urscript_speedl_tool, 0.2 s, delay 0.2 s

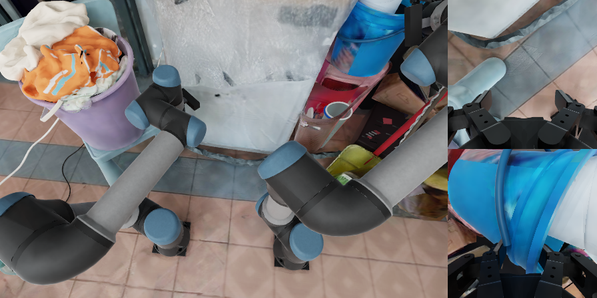R 548 409 680, 14 58 81, -29 -75 59, 38. L -159 784 536, -1 100 -1, 68 0 -73, 85. Camera 1089, 2 86 51, 100 -2 0

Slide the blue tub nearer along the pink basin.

speedl(in_tool([-0.003, -0.025, -0.002, 0.00, -0.01, 0.02]), a=5) # right
rq_move(255) # right
speedl(in_tool([0.000, 0.000, 0.000, 0.00, 0.00, 0.00]), a=5) # left
rq_move(0) # left
